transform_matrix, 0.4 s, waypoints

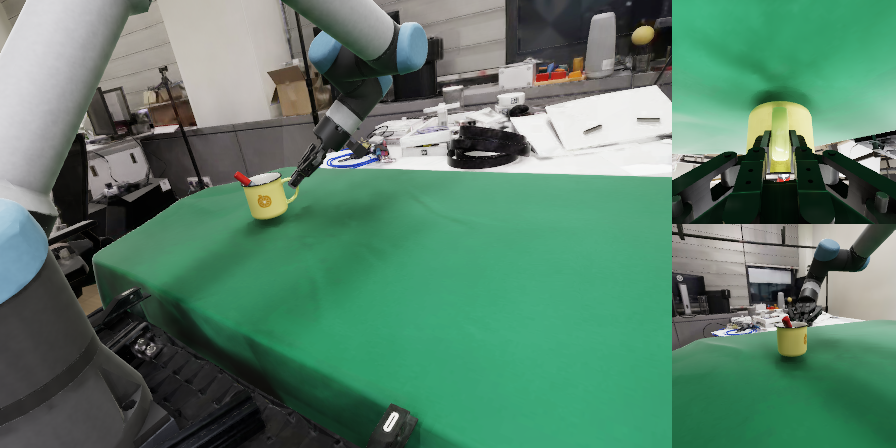R 573 206 89, -54 54 -65, -71 -71 1, 15. Camera -12 -392 314, 70 60 -39, 59 -79 -17
matrix: 0.453 -0.708 -0.542 0.573 -0.460 -0.707 0.538 0.206 -0.764 0.006 -0.646 0.089; gripper: 0.015

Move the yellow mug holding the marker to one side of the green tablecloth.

matrix: 0.452 -0.708 -0.543 0.573 -0.459 -0.707 0.538 0.206 -0.765 0.007 -0.644 0.079; gripper: 0.000
